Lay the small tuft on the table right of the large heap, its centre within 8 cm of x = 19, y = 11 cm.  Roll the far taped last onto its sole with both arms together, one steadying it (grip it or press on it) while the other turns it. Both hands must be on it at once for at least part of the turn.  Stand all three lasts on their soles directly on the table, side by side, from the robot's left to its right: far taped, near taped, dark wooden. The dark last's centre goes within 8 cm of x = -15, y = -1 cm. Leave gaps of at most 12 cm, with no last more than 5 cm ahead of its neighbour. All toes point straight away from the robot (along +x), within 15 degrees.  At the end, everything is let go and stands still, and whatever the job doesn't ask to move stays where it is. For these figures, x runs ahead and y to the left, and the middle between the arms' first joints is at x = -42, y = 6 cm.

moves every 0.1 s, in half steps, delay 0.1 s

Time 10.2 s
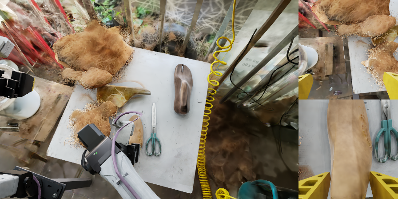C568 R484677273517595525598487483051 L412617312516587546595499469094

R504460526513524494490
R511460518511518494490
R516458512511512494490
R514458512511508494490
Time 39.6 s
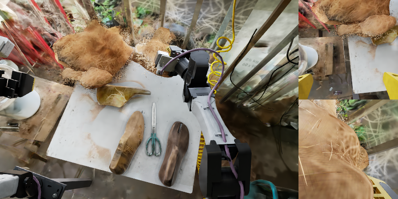C568 R519653362452523585533415542009 L412617312516587546595499469094

R497586529496490501492
R497580519494490501492
R500578510494492501492
R498570502494492501492
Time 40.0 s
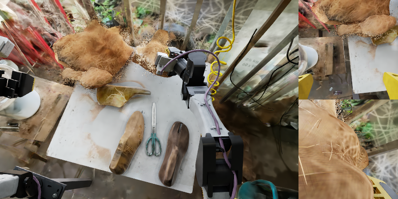C568 R519660366450523584532415542009 L412617312516587546595499469094

R498566502496494501492
R498562500496494501492
R498562500496494501492
R498560498494494501492
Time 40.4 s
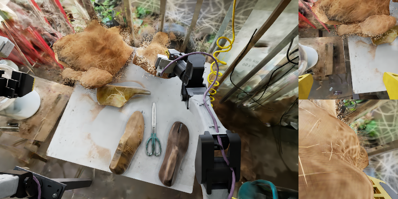C568 R519664366450522584532415542009 L412617312516587546595499469094

R498564498494494501492
R497564496494494501492
R497560496494494501492
R499556496494494499492
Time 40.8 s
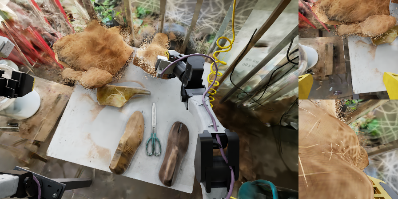C568 R519666367450522584532415541009 L412617312516587546595499469094

R497552494492494499492
R499552494492494501492
R499552494492494501492
R499552494492494501492
